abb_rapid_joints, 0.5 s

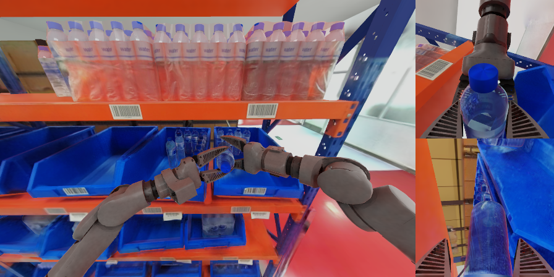R joints -66 -50 13 -157 154 10 -45, 491 -46 310, 74 64 -23, -20 -11 -97, 104. L joints 69 30 -4 -139 18 -29 -35, 409 -43 322, 43 -89 12, -23 -24 -94, 70. Base. Camera 52 24 565, 91 0 -41, 0 -100 0
T_ROB_R: MoveAbsJ [-66.3,-50.5,13.4,-157.4,154.3,9.8,-44.5], vmax, fine, tool0;
T_ROB_R: g_MoveTo 103.6;
T_ROB_L: MoveAbsJ [69.3,29.6,-3.9,-139.2,17.7,-28.5,-35.4], vmax, fine, tool0;
T_ROB_L: g_MoveTo 70.2;
Set_base [0.0,0.0,0.0];

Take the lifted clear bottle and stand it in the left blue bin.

T_ROB_R: MoveAbsJ [-67.1,-49.5,17.5,-156.9,156.9,7.9,-45.9], vmax, fine, tool0;
T_ROB_R: g_MoveTo 104.9;
T_ROB_L: MoveAbsJ [69.2,29.5,-3.9,-139.2,17.8,-28.6,-35.4], vmax, fine, tool0;
T_ROB_L: g_MoveTo 29.4;
Set_base [-0.1,0.0,0.0];
